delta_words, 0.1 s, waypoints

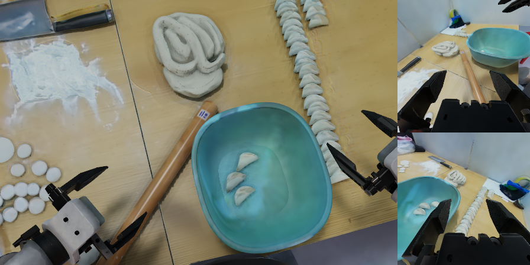R 214 556 142, -58 33 74, 72 -20 66, 63. L -109 583 59, 64 44 63, 66 11 -74, 82. Camera 723, 0 97 25, 100 0 0

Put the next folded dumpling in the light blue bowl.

R right 12 down 1 away 1 tipnear 1 tipright 2 open 1 L right 0 tipaway 0
